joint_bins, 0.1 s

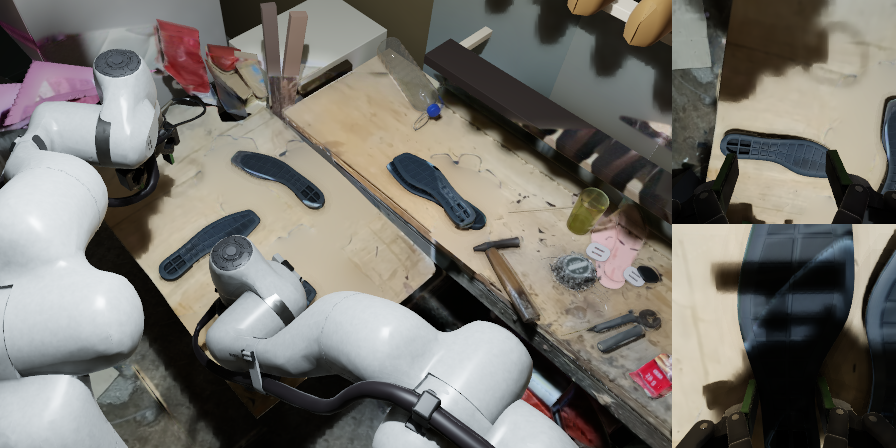R joints 54 45 0 -92 1 137 95, 408 257 14, 0 1 -100, -64 -77 -1, 50. L joints 32 22 -20 -103 17 127 -57, 642 481 204, 6 12 -99, 88 -47 0, 74. Camera -4 43 1206, 49 5 -87, 10 -99 0

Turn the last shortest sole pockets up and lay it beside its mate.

128 128 128 128 128 128 128 29 128 128 128 128 128 128 128 220
